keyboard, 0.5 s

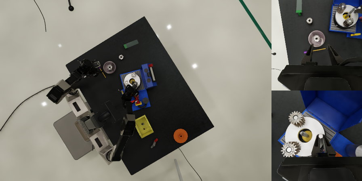R 1 1390 119, 44 68 58, 79 1 -61, 14. L -280 1286 251, 63 74 25, 36 1 -93, 50. Camera 1459, 0 100 6, 100 0 0

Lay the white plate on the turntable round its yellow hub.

R> d1 f11 x14
